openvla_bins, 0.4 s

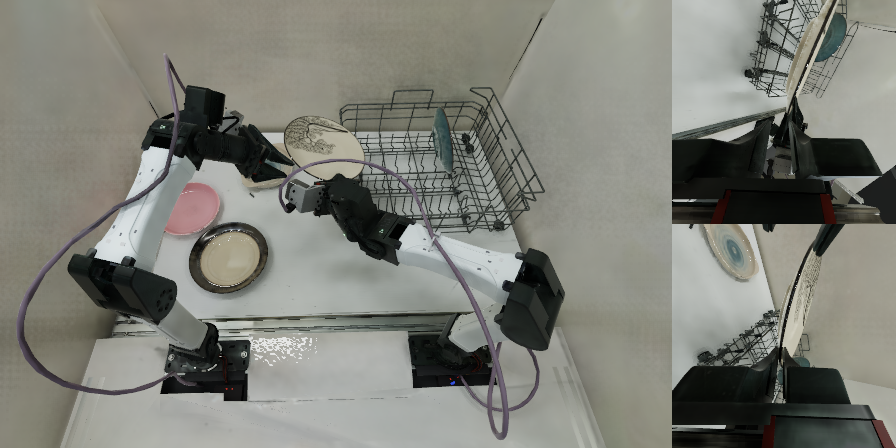R 1 -108 738, -40 -62 68, 23 -79 -58, 5. L -117 -128 692, 64 -2 77, 53 -71 -46, 30. Camera 857, 1 -51 -86

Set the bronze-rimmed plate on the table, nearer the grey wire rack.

128 128 129 127 128 128 0 104 155 130 130 126 120 92
